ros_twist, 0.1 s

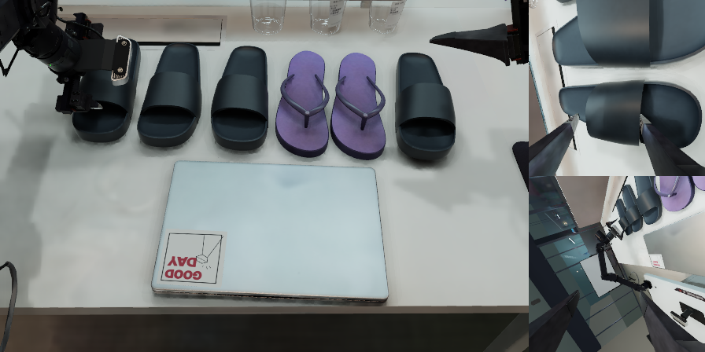R 357 -169 364, 21 89 -41, -41 -30 -86, 87. L 569 289 57, 38 -27 -88, -91 7 -41, 86. Camera -119 12 674, 62 -1 -79, 0 -100 1

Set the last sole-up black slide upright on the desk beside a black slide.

right_twist: {linear: {x: 0.000, y: 0.000, z: 0.000}, angular: {x: 0.00, y: 0.00, z: 0.00}}
right_gripper: {position: 0.087}
left_twist: {linear: {x: -0.017, y: 0.011, z: 0.056}, angular: {x: -0.02, y: -0.02, z: 0.00}}
left_gripper: {position: 0.088}
